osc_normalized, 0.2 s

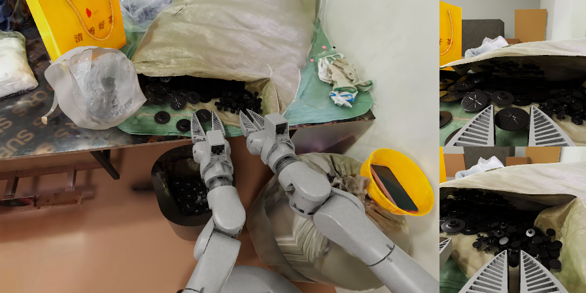R 761 -24 32, 91 20 -37, 22 -98 0, 15. L 757 109 34, 98 9 -18, 9 -100 0, 48. Camera 340 158 601, 47 -14 -87, -10 -99 10

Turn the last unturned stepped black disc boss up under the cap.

[-0.054, -0.006, 0.064, 0.000, 0.000, 0.000, 0.83, -0.033, 0.000, 0.132, 0.000, 0.000, 0.000, 0.44]
